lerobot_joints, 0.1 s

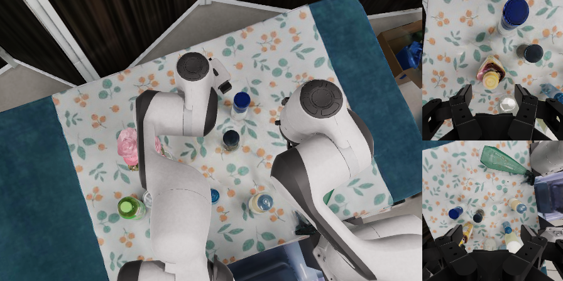R joints 3 -40 15 -127 10 88 71, 306 -104 474, 0 0 -100, -98 19 0, 85. L joints -20 0 -1 -125 -1 125 6, 495 58 249, 0 -1 -100, -95 -31 0, 62. Camera 156 137 1591, 17 -6 -98, -30 -95 1
{"right_j1.pos": 2.7, "right_j2.pos": -40.2, "right_j3.pos": 15.0, "right_j4.pos": -126.6, "right_j5.pos": 9.8, "right_j6.pos": 87.7, "right_j7.pos": 70.5, "right_grip.pos": 100, "left_j1.pos": -19.7, "left_j2.pos": -0.3, "left_j3.pos": -1.0, "left_j4.pos": -125.4, "left_j5.pos": -0.6, "left_j6.pos": 125.0, "left_j7.pos": 6.5, "left_grip.pos": 73}

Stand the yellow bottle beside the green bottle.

{"right_j1.pos": 2.7, "right_j2.pos": -40.2, "right_j3.pos": 15.0, "right_j4.pos": -126.6, "right_j5.pos": 9.8, "right_j6.pos": 87.7, "right_j7.pos": 70.5, "right_grip.pos": 100, "left_j1.pos": -19.7, "left_j2.pos": -0.4, "left_j3.pos": -1.0, "left_j4.pos": -126.0, "left_j5.pos": -0.3, "left_j6.pos": 125.3, "left_j7.pos": 5.6, "left_grip.pos": 73}
